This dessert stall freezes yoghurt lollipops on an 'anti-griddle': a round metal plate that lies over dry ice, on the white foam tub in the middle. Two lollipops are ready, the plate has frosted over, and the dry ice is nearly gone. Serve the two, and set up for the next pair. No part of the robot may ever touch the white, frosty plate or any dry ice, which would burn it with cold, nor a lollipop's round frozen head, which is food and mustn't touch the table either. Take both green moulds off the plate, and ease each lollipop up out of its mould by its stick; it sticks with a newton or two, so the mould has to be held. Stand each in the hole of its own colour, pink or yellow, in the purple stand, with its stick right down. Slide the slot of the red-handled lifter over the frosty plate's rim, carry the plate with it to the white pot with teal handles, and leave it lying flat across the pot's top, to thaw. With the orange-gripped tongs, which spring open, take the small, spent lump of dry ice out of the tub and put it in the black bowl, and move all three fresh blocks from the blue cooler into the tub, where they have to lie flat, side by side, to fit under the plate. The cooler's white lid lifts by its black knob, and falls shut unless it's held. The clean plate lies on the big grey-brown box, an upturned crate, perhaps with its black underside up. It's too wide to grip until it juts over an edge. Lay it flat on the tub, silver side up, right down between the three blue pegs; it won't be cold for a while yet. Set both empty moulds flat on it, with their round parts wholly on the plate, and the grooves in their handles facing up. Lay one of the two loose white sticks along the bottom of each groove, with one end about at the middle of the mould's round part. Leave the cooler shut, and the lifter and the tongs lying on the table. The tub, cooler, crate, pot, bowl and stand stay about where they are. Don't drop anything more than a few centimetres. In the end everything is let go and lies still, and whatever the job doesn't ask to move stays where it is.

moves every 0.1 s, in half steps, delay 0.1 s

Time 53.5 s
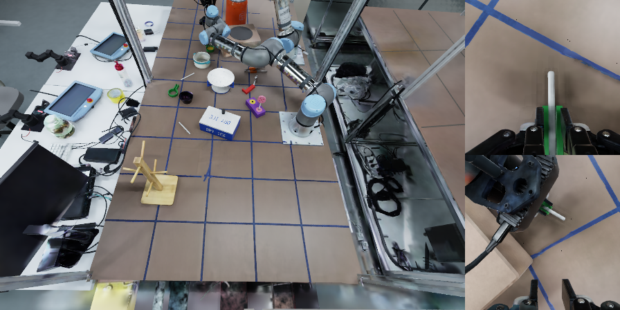C562 R462704659512598482412519543027 L457746635480592534587500549020

R459610469446422500500
R461612469442424502500
R463612467440426506500
R467610467440430508500
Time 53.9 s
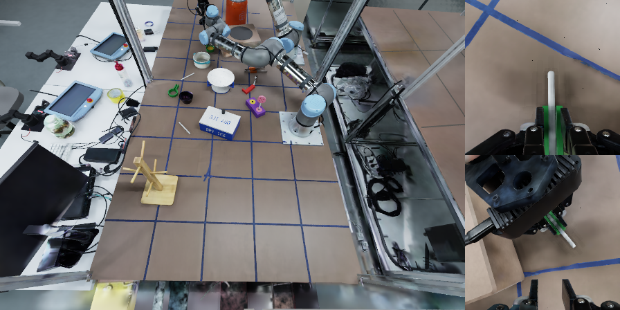C562 R457716655522592467404526507027 L457746635480592534587500549020

R469608467440436512500
R473602469442442514500
R477596471446448516500
R481588473450456516500
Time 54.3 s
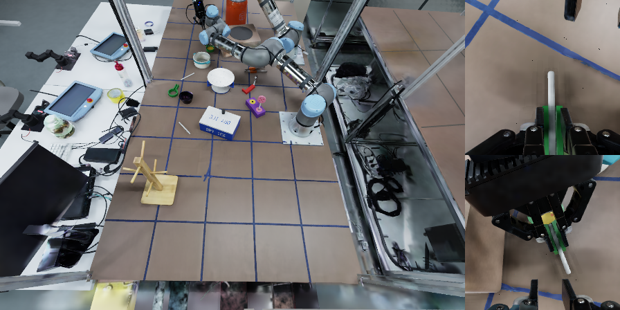C562 R453729651530583452405519474027 L457746635480592534587500549020

R483578475454462515500
R487566478460468513500
R489554484468476511500
R494540490476484509500
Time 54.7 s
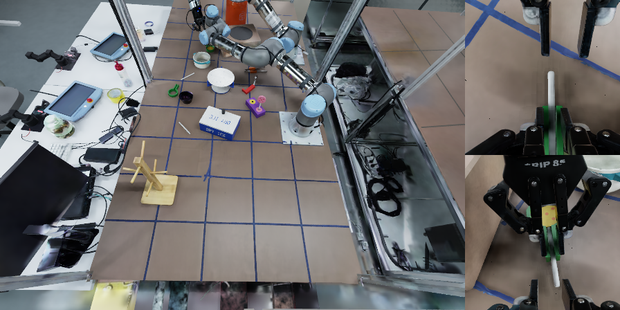C562 R451738647534575443411507456027 L457746635480592534587500549020

R496526496486490504500
R498518498492494502500
R500510502
R500508502
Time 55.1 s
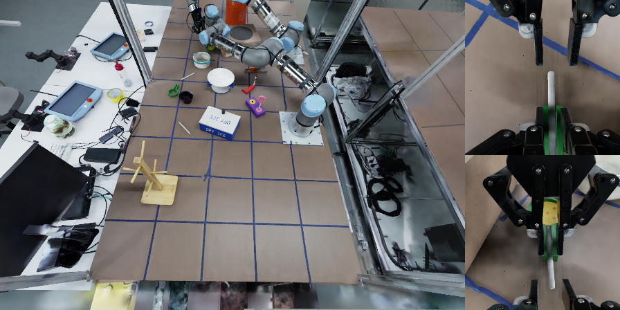C562 R450742646535571439413501450027 L457746635480592534587500549020

R500506502
R500504502
R500504502
hold
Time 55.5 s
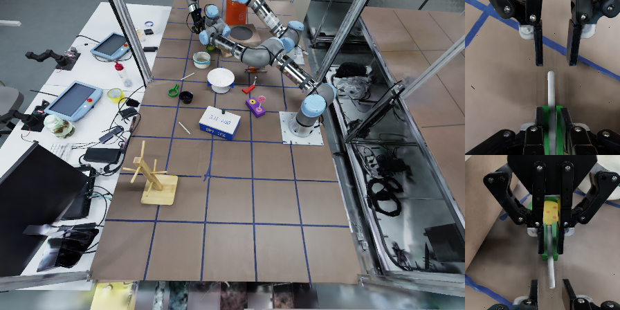C562 R450742646536571439413500450027 L457746635480592534587500549020

hold
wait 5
R500504492498502500500
R500510486496504498500
R501516480496504498500
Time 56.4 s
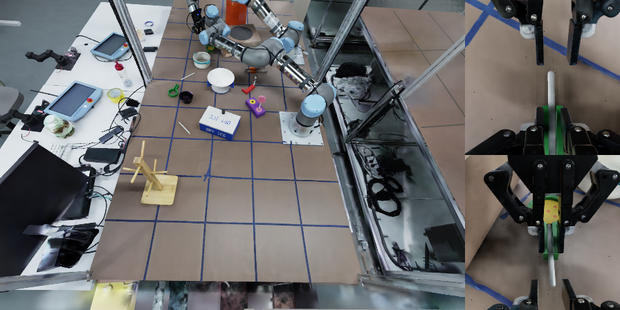C562 R450743646536571439413500450027 L457746635480592534587500549020

R505520478
R507522478
R509522478
R507520478
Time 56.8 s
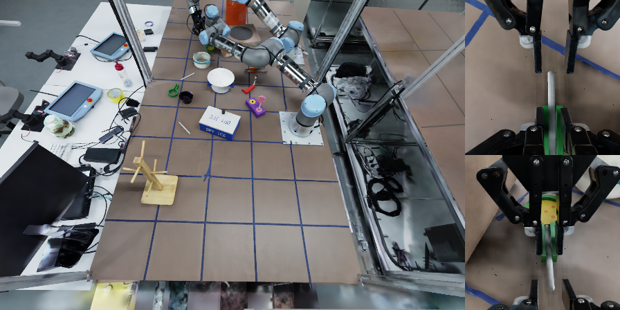C562 R451745645535569437412500452027 L457746635480592534587500549020

R505514480
R505512480
R505510482
R503506484
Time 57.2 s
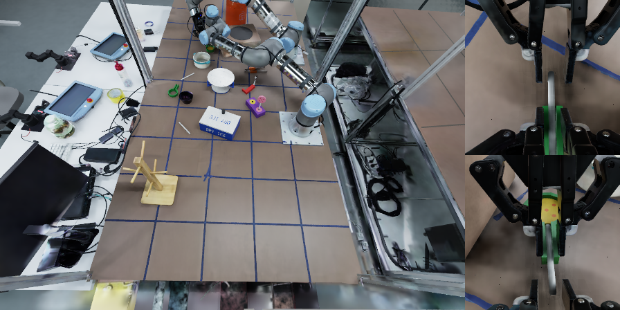C562 R452747643535569437412500452027 L457746635480592534587500549020

R502504486
R502500488
R500498490500498500474
R500496492500498500474
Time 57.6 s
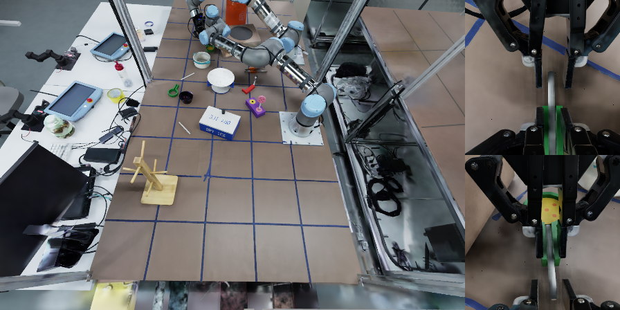C562 R452748642535569437412500452027 L457746635480592534587500549020

R498496494500498500474
R498496494
R498498496500500502484
R500498498500500502494
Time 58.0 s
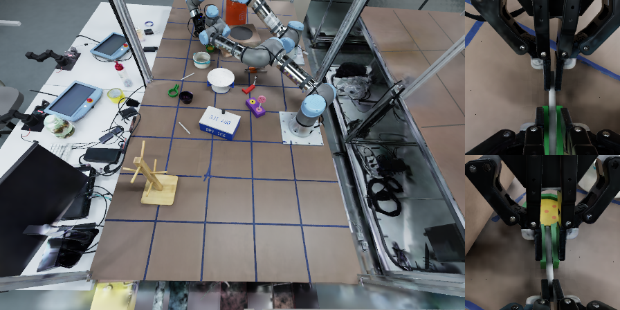C562 R452748641536569437413501451007 L457746635480592534587500549020

R500494498498500500494
R500490498496500498494
R500486500
R500482500494500496494
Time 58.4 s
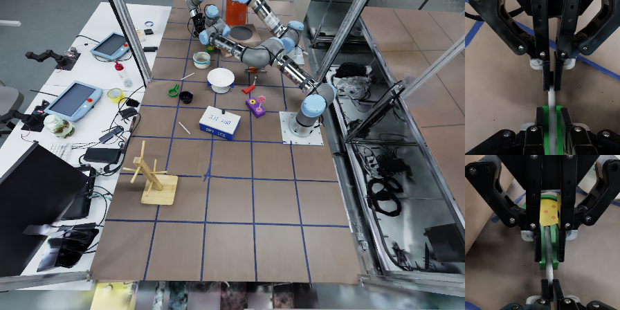C562 R452747641535569437413500451007 L457746635480592534587500549020

R502484500494502496494
R500486502494502496494
R502484502492502496494
R502486504492502494494
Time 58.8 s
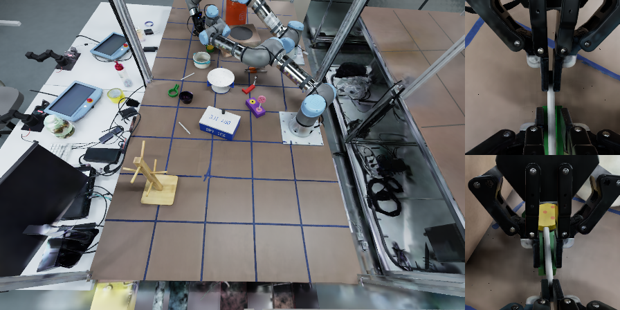C562 R452745641536567436413500451007 L457746635480592534587500549020

R504490504494502496494
R502496508
R502500508
R502502508
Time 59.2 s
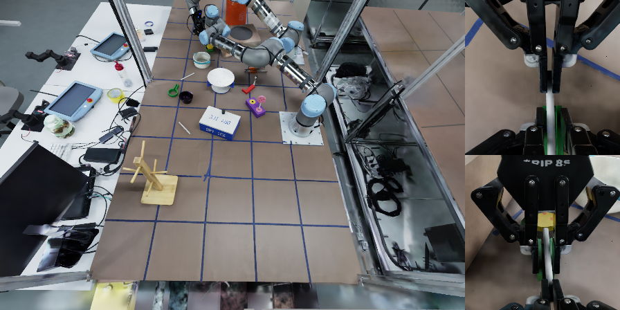C562 R452743640537565434413500451007 L457746635481592534587500549020

R502504508
R502504508
R502504508
R500504506
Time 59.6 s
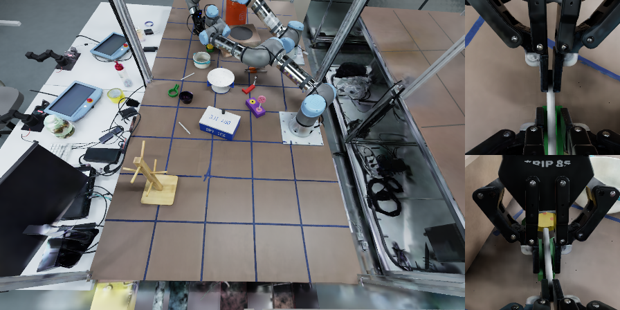C562 R452743640537565433413500451007 L457746635481592534587500549020

R500504504
hold
hold
hold
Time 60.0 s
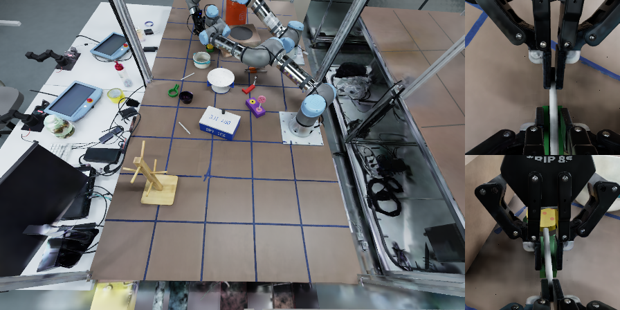C562 R452743641537565433412500452007 L457746635480592534587500549020

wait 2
L500504500
L500508500
L500512500
L500516500
L500516500
L500512500
L500508500500500500514
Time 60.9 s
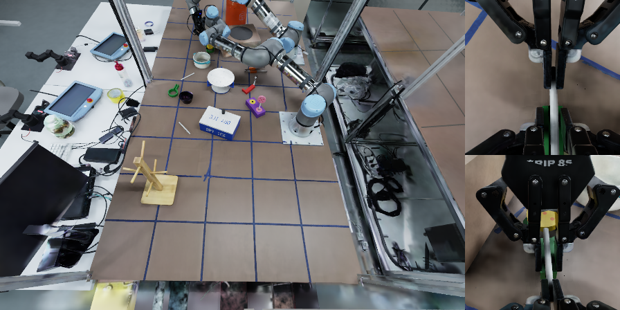C562 R452743641537565433412500452007 L457747635480592535587500549020

L500506500500500500510
L500504500500500500510
L500504500500500500510
R502500494504500502494 L500502500506500504509
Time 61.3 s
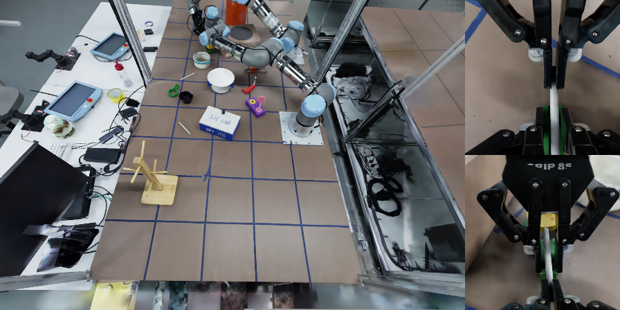C562 R452743641537565433412500452007 L457748635480592535587500549026

R504502492508500504494 L500498500512500506500
R506504490512500506494 L500488500524500513500
R506504488514500508494 L498476500537500521500
R506504490510502506494 L500472498545500525500
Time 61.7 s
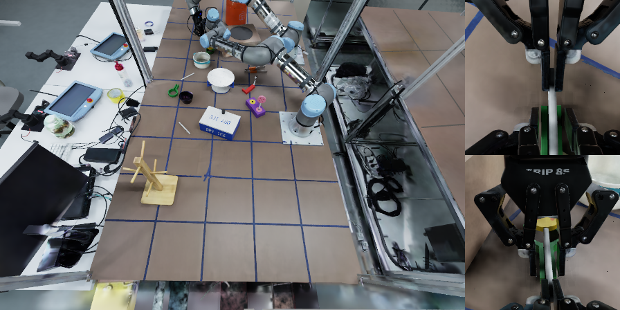C562 R453744640536567435412500452007 L457749635478590539587500549030

R504502494508502504494 L502470498551500528500
R502500496 L502470496545500527500
L502472496539500523500
L502478496527500515500
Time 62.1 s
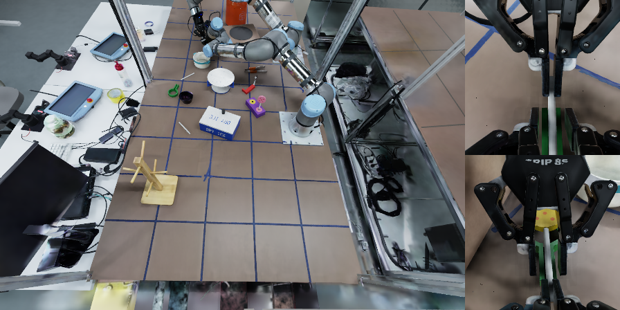C562 R453744639534570437412500452007 L457747635469578554587500549030

L500482498516500509500
L500486498508500506470
L500488500504500502470
L498490500502500502470
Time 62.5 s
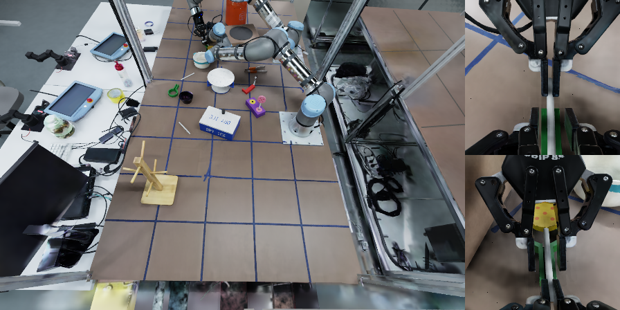C562 R453744639534570438412500453007 L457745635466572561587500549030

L498492500
L498494500502500500480
L500496500500500500493
R500500500500500500520 L500496502500500500493
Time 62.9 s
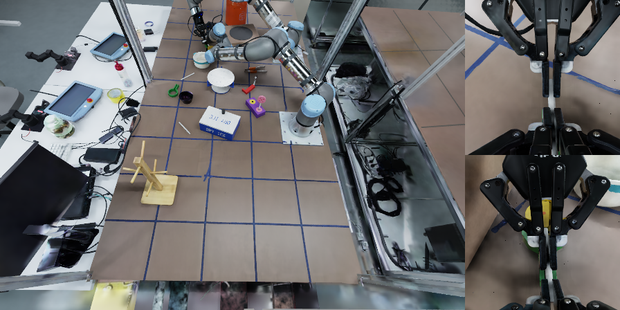C562 R453744639534571438412500452007 L457745635465571561587500549007

R500500502500500500520 L500496502500500500493
R500502502500500500520
R500502502500500500520
R496494508500500500514
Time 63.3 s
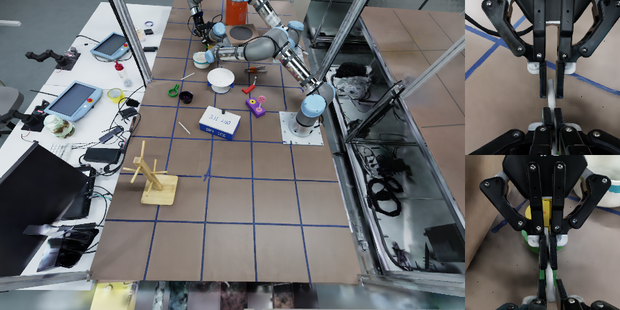C562 R453744639534570438412500453020 L457744635465571562587500549007

R492486514 L502506500
R491480518 L500506498
R489480522 L500508498
R491480524 L500506498
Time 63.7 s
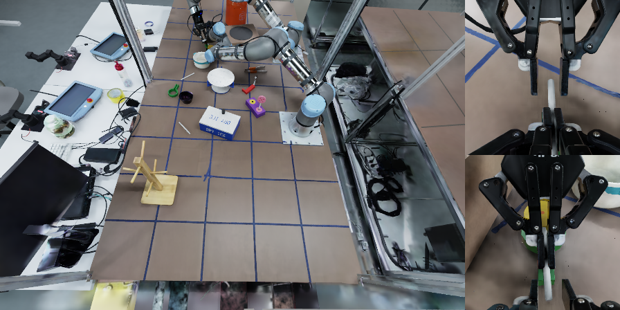C562 R452742640534571438412500452027 L457743635465571562587500549007

R491482524 L500506498
R493484522 L500506498
R493486522 L500506498
R495488520 L500504498
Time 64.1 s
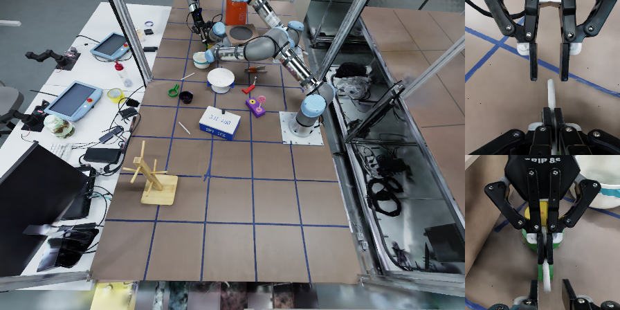C562 R451739642534571438412500452027 L457744635465571562587500549007

R491484522 L500492500
R489478526 L500478500
R487474530 L500466500
R487474530 L500460500
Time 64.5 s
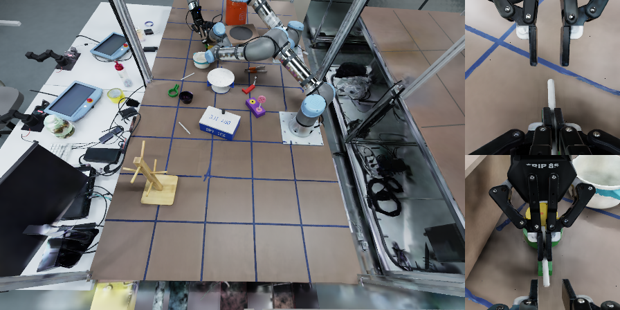C562 R450737644534571438412500452027 L457744635465571561587500549007

R491482524 L498462500
R495490518 L498472500
R498496512 L498480502
R500500508 L498484502
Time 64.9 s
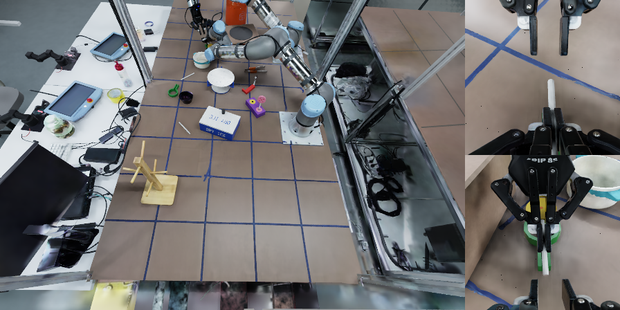C562 R448734647534571438412500452027 L457741635465571561587500549007

R502502506 L500486502
R502502502 L500486502
L500490502
L500494502
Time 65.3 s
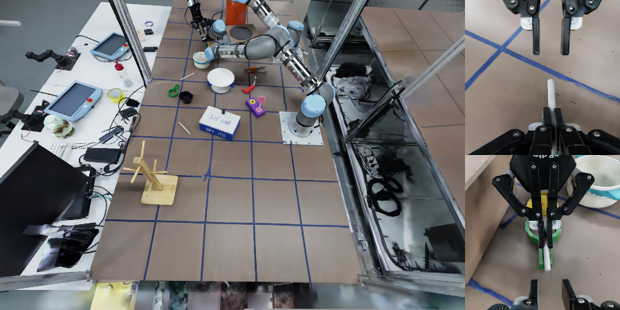C562 R448734648534571438412500452027 L457740635465571561587500549007

hold
hold
hold
hold
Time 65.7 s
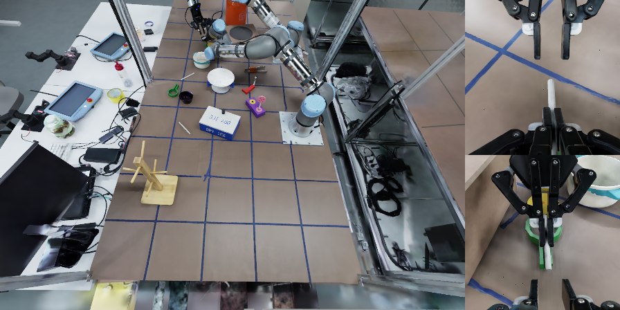C562 R448735648534570438412501452027 L457739635465571561587500549007

L500504498
L500504498
L500504498
L500504498
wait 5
L500498494500498498493
L497492474496494492493
L496482444491488482493
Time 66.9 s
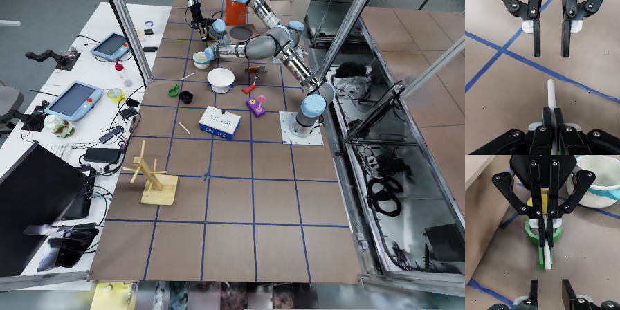C562 R448734648534571438412500453027 L457739635465571561587500549007

L497466406485482470493
L504454362479474459493
L518442321474466449493
L541434283470460439493
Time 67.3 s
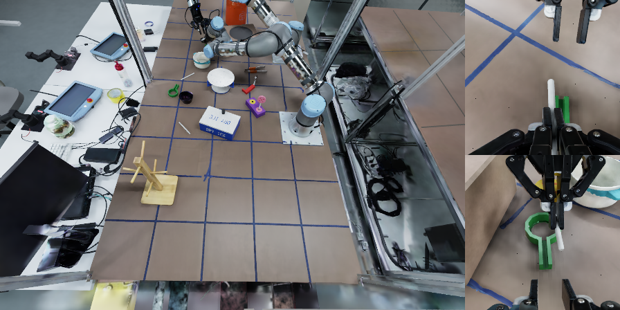C562 R448734648534570438412500453027 L457737625469578555583494555007

L568424248466454431493
L563440298472464447493
L589434281470460443493
L618430266468458439493
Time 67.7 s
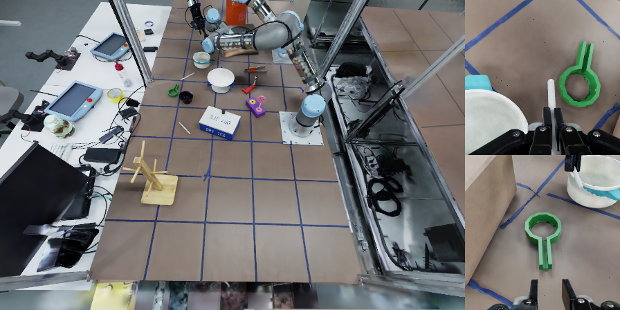C562 R448734648534570438412500453027 L462729598483590540569482570007

L602444313474466453493
L631436292472460447493
L659432281470458443493
L632446326477466455493
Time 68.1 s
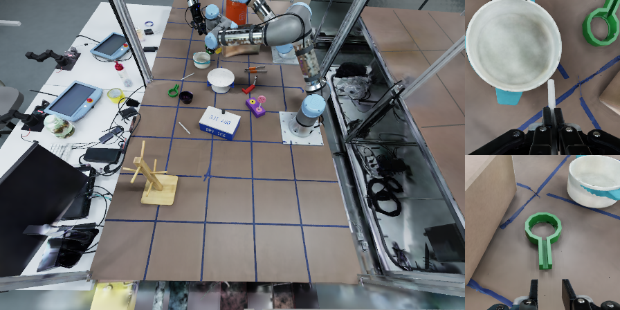C562 R448734648534570438412500453027 L475722574499596528553477582007

L656440315474464451493
L670440316474464451493
L637452355479472461493
L647450357479472461493
